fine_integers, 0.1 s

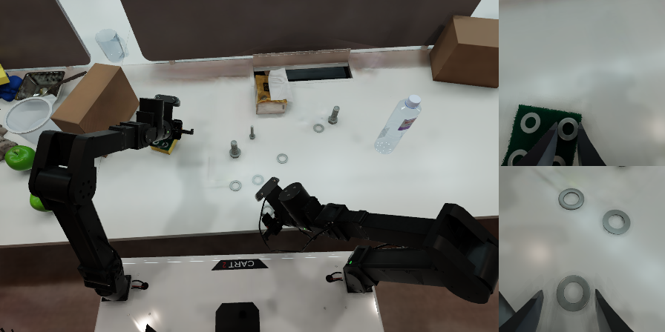R 189 -94 27, 45 47 -76, 72 -69 0, 48. L 478 195 46, 66 -15 -74, -22 -97 0, 19. Camera -130 -44 832, 50 0 -87, -3 -100 -2
18935,-9404,2703,-24914,-10655,-9292,4848,47775,19452,4645,28398,-3230,11012,1862

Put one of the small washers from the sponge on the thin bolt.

18926,-9408,2703,-24898,-10652,-9299,4934,47528,16367,6171,28270,-4172,10501,0
